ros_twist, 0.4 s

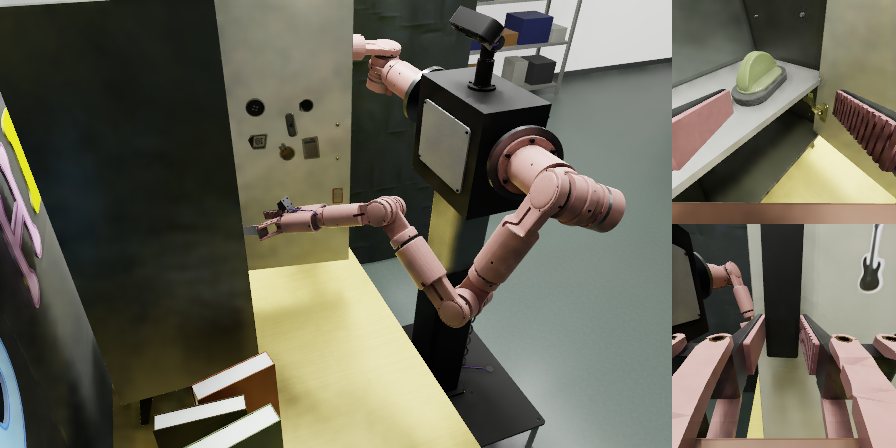R 272 -172 482, 8 99 9, 100 -8 0, 29. L 536 0 408, 68 -65 -33, -71 -69 -11, 81. Camera 691 1009 1090, -28 -78 -56, -94 34 0

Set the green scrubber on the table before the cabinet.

right_twist: {linear: {x: 0.000, y: 0.000, z: 0.000}, angular: {x: 0.00, y: 0.00, z: 0.00}}
right_gripper: {position: 0.000}
left_twist: {linear: {x: 0.191, y: -0.036, z: -0.027}, angular: {x: -0.20, y: 0.05, z: -0.14}}
left_gripper: {position: 0.081}
